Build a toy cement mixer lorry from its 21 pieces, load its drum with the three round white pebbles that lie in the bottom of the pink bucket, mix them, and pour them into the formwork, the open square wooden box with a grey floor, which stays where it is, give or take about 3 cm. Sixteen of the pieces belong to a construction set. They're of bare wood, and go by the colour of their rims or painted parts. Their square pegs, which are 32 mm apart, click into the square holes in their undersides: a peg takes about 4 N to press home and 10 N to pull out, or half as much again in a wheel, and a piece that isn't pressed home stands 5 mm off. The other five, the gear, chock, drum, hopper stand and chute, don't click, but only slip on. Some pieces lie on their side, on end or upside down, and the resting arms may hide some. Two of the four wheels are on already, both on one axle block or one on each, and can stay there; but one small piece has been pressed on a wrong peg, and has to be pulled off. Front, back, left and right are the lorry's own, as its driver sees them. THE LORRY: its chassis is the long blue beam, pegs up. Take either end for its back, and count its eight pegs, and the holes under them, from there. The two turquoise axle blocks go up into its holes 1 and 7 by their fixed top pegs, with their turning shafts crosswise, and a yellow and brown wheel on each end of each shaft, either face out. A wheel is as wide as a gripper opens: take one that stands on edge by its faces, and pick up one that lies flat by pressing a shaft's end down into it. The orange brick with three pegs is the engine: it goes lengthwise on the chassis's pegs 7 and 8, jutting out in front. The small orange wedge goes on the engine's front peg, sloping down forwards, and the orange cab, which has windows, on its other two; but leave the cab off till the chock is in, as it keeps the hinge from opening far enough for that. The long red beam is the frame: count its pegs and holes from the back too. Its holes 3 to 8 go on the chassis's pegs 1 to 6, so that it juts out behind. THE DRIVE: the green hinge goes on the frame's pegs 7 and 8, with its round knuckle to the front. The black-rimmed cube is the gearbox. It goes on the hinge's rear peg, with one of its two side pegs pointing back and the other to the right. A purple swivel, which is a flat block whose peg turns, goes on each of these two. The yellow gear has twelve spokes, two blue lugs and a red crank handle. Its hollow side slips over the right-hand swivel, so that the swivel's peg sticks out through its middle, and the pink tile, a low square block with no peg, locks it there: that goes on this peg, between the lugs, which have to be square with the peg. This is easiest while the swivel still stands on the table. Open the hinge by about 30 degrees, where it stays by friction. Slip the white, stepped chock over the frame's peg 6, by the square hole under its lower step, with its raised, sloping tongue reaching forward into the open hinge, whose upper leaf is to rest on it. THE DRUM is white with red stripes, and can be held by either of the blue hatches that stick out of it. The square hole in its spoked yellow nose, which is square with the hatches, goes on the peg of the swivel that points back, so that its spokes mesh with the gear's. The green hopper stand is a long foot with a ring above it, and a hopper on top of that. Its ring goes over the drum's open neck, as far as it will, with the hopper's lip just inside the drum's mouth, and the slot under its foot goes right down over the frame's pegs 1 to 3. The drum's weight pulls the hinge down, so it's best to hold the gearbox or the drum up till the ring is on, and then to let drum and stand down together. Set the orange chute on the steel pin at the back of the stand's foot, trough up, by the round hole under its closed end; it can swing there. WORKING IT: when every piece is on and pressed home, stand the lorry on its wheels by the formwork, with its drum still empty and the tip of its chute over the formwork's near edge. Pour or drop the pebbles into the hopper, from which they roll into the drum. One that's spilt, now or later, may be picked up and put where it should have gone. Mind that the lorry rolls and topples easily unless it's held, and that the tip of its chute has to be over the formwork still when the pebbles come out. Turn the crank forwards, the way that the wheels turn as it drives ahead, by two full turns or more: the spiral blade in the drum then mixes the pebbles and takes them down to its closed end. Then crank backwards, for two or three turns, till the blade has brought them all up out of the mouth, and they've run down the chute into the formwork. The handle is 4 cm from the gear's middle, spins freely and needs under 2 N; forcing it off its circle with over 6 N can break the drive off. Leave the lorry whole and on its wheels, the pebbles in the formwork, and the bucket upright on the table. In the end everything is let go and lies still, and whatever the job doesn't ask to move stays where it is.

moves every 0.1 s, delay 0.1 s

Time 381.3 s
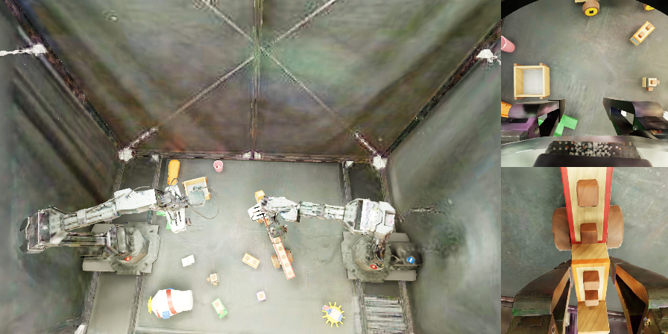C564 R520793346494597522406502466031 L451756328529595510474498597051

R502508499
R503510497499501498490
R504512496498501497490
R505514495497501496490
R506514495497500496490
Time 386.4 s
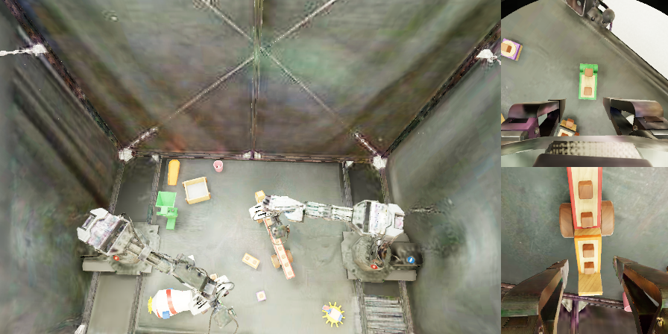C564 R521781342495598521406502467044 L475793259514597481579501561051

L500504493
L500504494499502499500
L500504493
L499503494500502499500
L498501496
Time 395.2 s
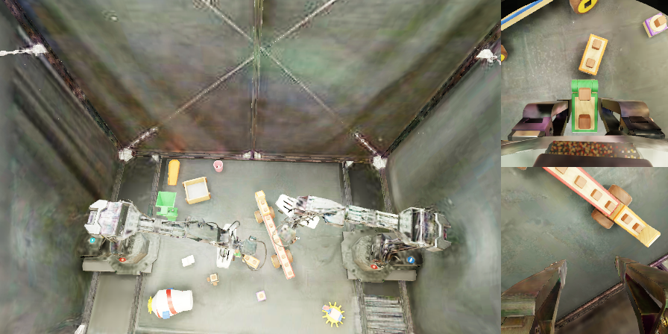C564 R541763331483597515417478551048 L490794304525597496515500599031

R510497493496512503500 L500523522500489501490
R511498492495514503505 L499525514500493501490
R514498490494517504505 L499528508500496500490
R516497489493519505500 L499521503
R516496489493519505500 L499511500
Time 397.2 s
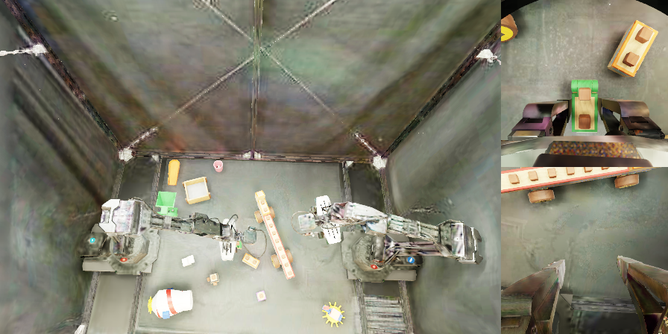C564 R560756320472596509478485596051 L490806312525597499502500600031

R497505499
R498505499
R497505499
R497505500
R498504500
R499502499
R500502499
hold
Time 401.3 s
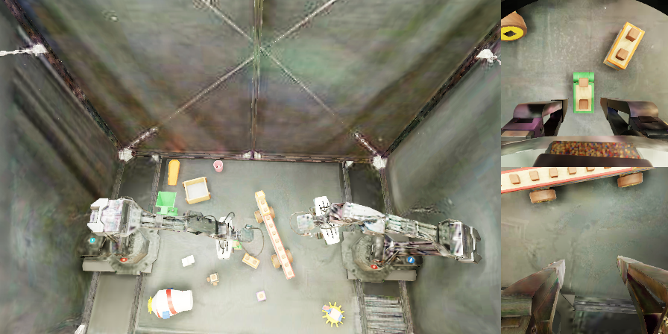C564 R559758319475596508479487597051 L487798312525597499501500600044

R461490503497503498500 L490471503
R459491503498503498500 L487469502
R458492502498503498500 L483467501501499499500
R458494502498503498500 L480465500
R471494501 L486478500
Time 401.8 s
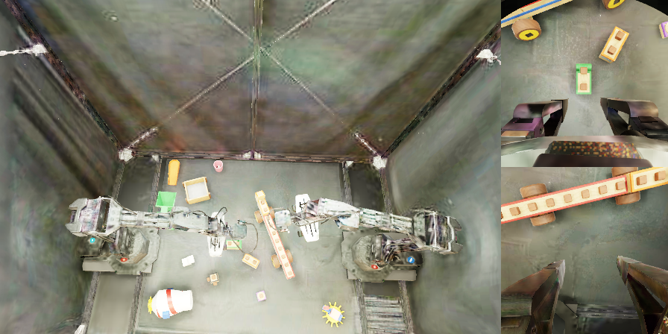C564 R543757320482598505483492598051 L480781312527596500501500600044

R472496500499502500500 L483481499500499500507
R467498500498502499500 L480477499500499500507
R461500499498503499500 L475472499
R472498500 L482482499
R472500499499502500500 L480484499500499501500
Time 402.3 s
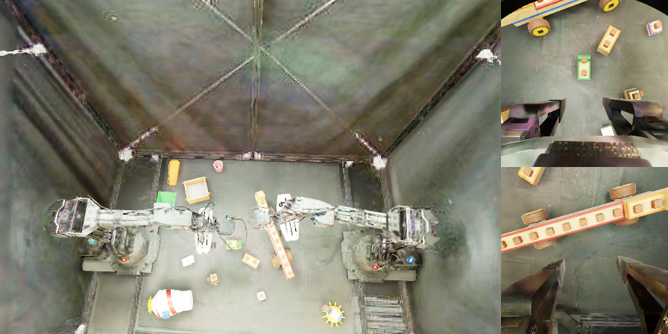C564 R530760320487599503487495599051 L472769312529596500500500600050

R468502498499502500500 L476481499
R463505497499503499500 L472476499500499500500
R473500497 L480485499
R474502498499502500500 L478487500
R470504498499502500500 L473486500501499502500
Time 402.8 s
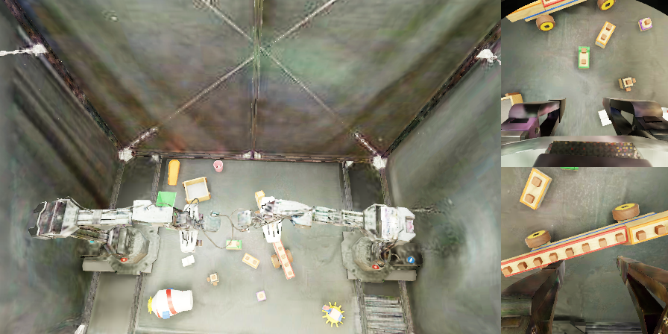C564 R519765320491600502490498599051 L462760311531595501499499600050

R466509497499502499500 L468481500501498501500
R475503497 L478489500
R475505495500502501500 L490498499
R471509494500503501500 L498504498
R469513494499503500500 L500506498500501503500
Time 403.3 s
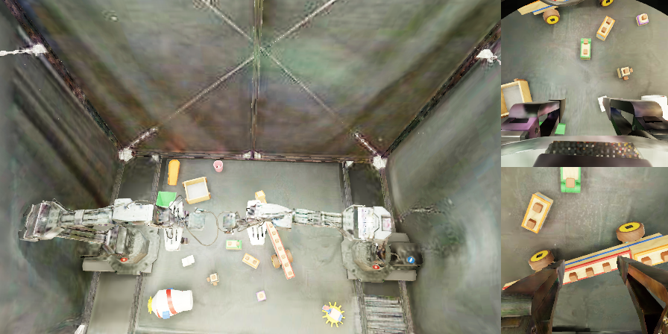C564 R507773318496600501494499600051 L453754312532595502497499600050

R469515494499503499500 L501506499
R469516494499503499500 L502505500
R471516493500502500500 L502505499
R475516492500502500500 L502506499
R478513493 L501504500
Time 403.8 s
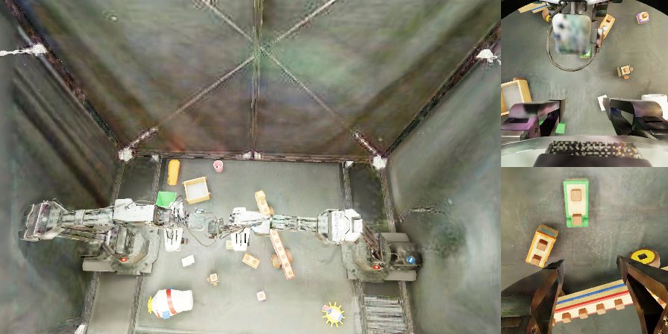C564 R496786315503600499498501600051 L453755311531595502498499600050

R481510495500502501500
R484504497
R488502498
R491499498500501503500
R492497498500501503500
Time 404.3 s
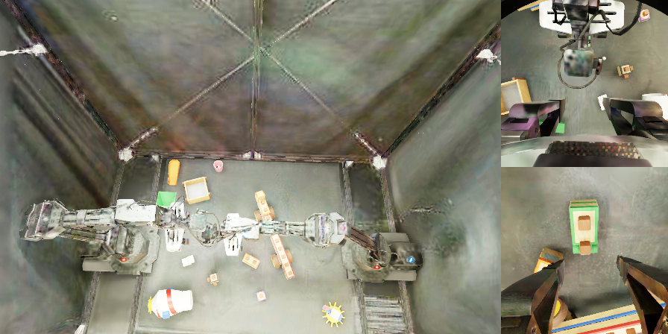C564 R492795313506600499500501600051 L453755311530595502498499600050

R492495499500500504500
R492493499500500504500
R493494499501500504500
R493495499500500503500
R493494499500500504500
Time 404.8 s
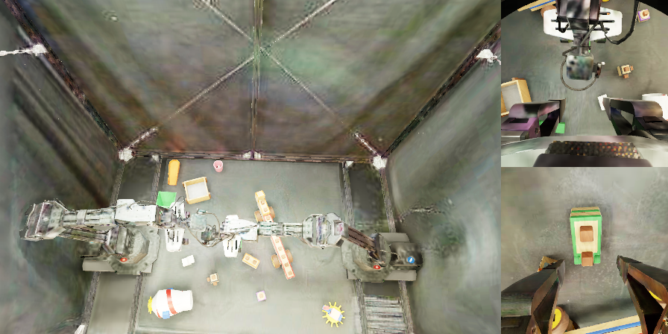C564 R491798313506600499501501600051 L453755311530595502498499600050

R495492500500500503500
R495488500500500504500
R496487500500500503500
R496487500500500503500
R497487501
R496487500500500503500
R497488501
R496488501
R497489501
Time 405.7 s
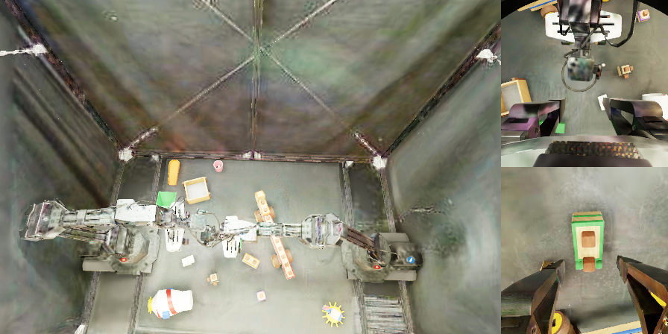C564 R490799312504600499501501600051 L453755311530595502498499600050

R498493501
R499496501
R499498500
hold
hold
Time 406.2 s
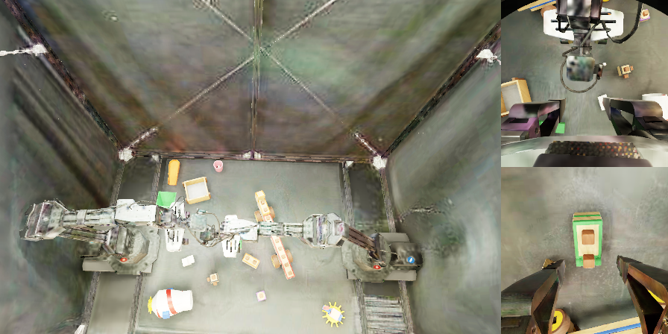C564 R490797312503600499501501600051 L453755311530595502498499600050

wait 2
R500506501
R500513501
R501518500
R503524499
R504521499
R505524500500501497500
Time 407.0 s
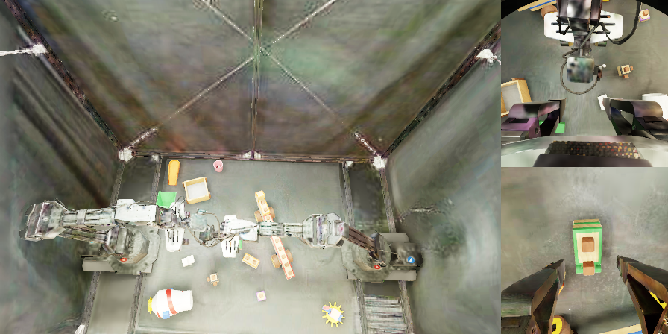C564 R488798313499600499501501600051 L453755311530595502498499600050

R506526500500501496500
R507528500500500496500
R508526500500500495500
R507526500500500495500
R507527499500500495500
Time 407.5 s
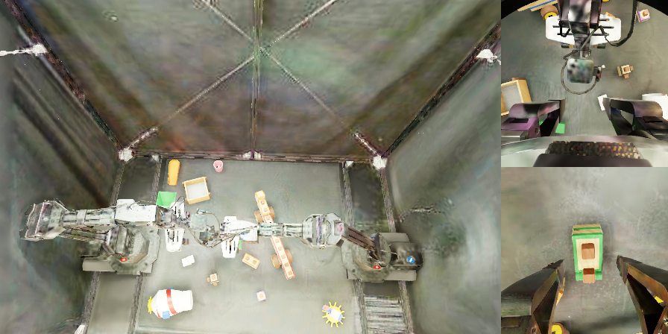C564 R488801313499600499501501600051 L453755311530595502498499600050

R507527499500500496500
R507527499500500496500
R508526499500500495500
R508523499500500495500
R508520499500500495500
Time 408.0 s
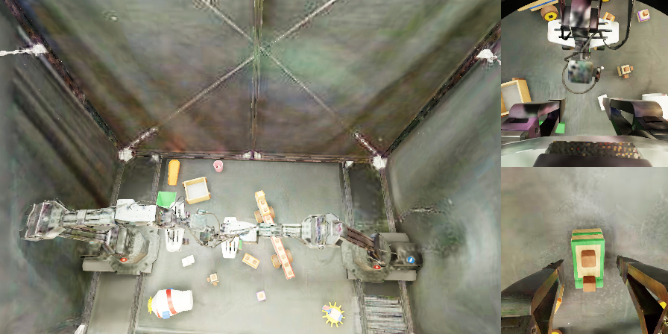C564 R488804313498600499501501600051 L453755311530595502498499600050

R508520499500500495500
R508520499500500496500
R508520499500501496500
R506515499500500496500
R504508499
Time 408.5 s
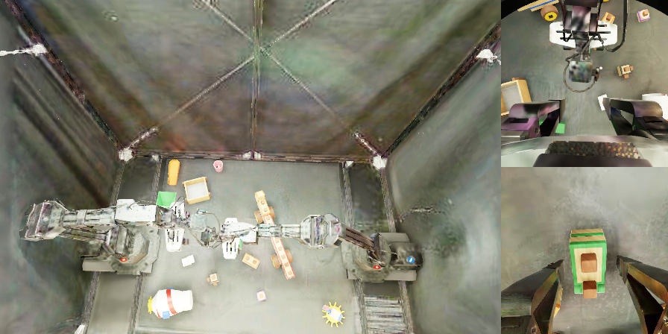C564 R489807313501600499502501600051 L453755311530595502498499600050

R501503499
hold
hold
hold
R498498500500500501460
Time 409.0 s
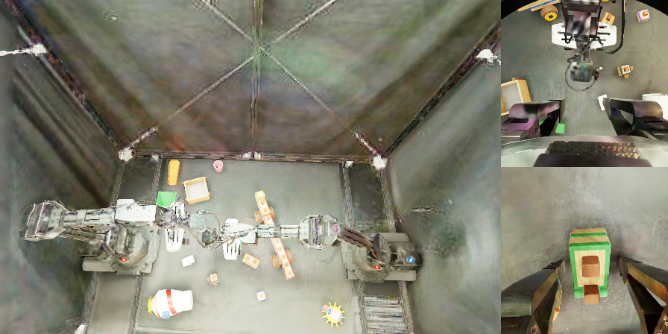C564 R490809312503600499501501600051 L453755311530595502498499600050

R499499500500500501460
R499499500500500501462
R500499499500500500471
R500499500500500500471
R500499500500500500471
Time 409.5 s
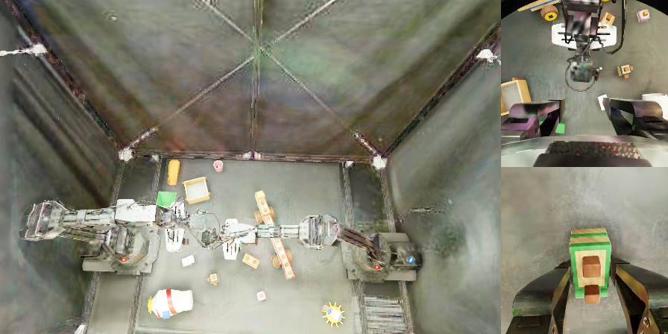C564 R490809312503600499501501600031 L453755311530595502498499600050

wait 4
R500484502
R500469503500499501490
R502463506500493501490
R504461508500488502490
R507465510500484503490
R509469513500482503490
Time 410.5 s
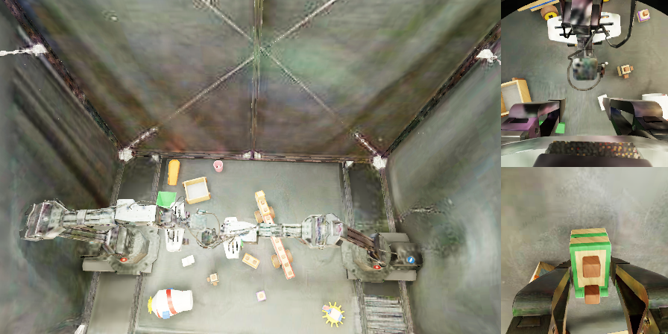C564 R491799313504600499487501599031 L453755311530595502498499600050

R513474514500481502490
R516477514500480501490
R516478514500480500490
R516478513500480500490
R517478513500480500490
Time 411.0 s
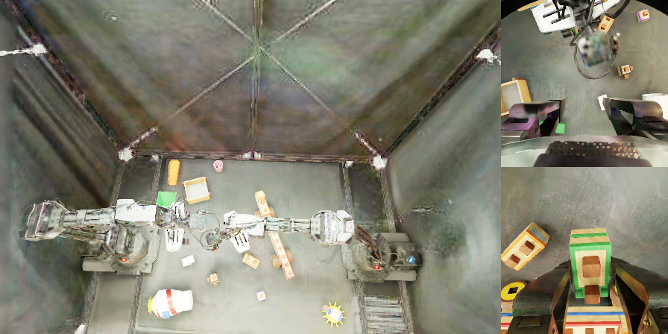C564 R496791317503600499455502589031 L453755311530595502498499600050

R518479513500480501490
R518479513499480501490
R518480512500480500490
R519482511500481500490
R519484510500480500490
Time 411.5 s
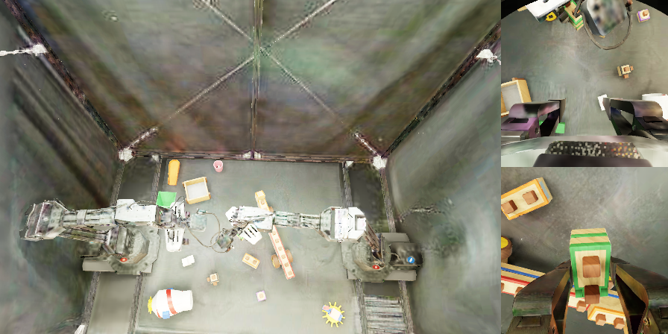C564 R502783321502600500428502569031 L453755311530595502498499600050

R519486510499480500490
R518489511499480500490
R518493512499481500490
R519496511500481500490
R519497510500480500490
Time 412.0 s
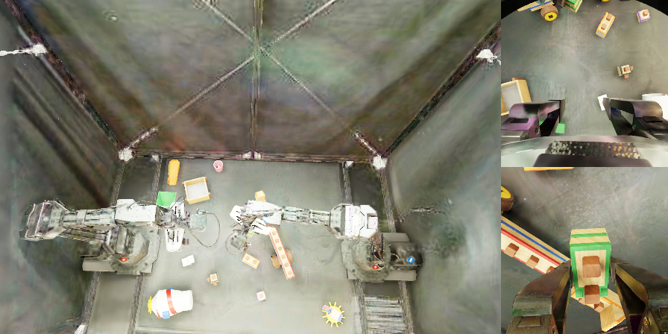C564 R509779324502600499409502541031 L453755311530595502498499600050

R518498510500480500490
R519498510500480500490
R519498510500480500490
R519499510500480500490
R520500509499480499490
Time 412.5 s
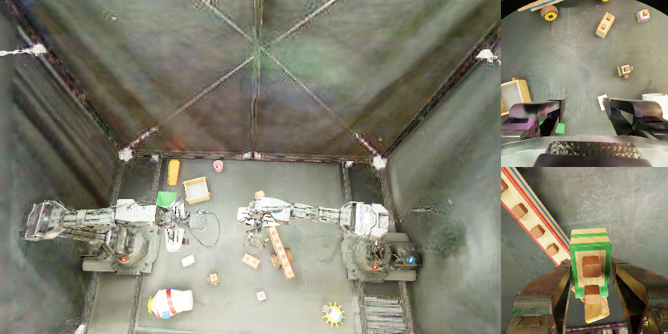C564 R514778327501600500401501512031 L453755311530595502498499600050

R521501509499480499490
R521501507499480499490
R520502507500481499490
R520503506500482499490
R517509505499486499490
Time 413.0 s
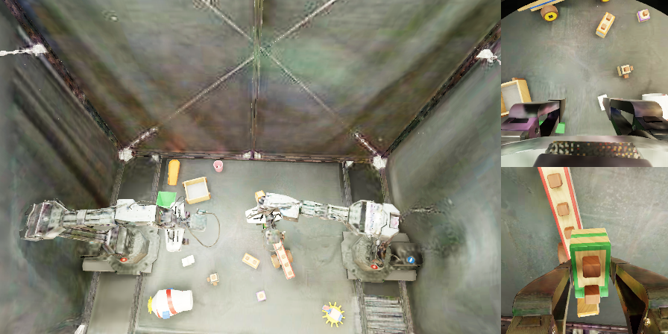C564 R521777330501600500403501475031 L453755311530595502498499600050

R514513505499490499490
R511512504499494499490
R508511502
R507511501
R505512501
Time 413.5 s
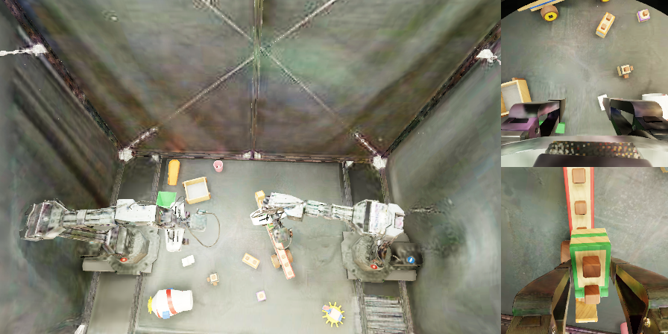C564 R524781331500600500406500465031 L453755311530595502498499600050

R506513501
R506514502
R506515501499501497490
R506513501499501497490
R506511501499501497490
